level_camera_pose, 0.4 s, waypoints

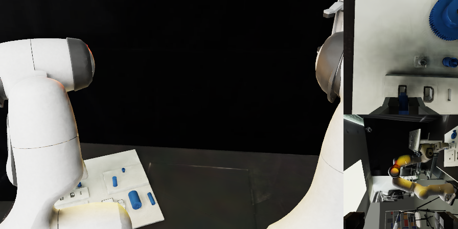R 370 265 775, -92 10 -37, 10 99 4, 78. L -382 832 808, 0 100 0, 93 0 37, 9. Camera 880, 0 54 84, 100 0 0
R593566444408510463510599504078 L405708452500600500593500537009

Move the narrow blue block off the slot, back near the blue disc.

L403705456500600500592500539000
